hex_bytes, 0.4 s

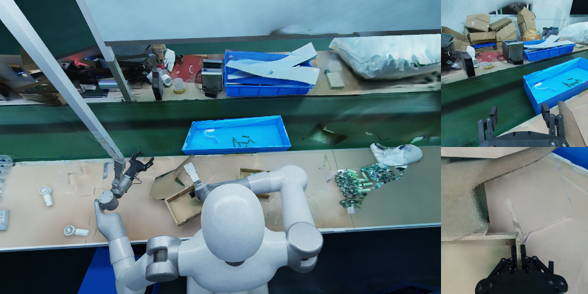R -112 1240 437, -23 88 41, 84 -3 54, 5. L -357 1138 565, 44 12 89, 90 -6 -43, 70. Camera 1332, 0 88 48, 100 0 0

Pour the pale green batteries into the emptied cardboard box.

71F7228D1783802971FFF800800800800800800000
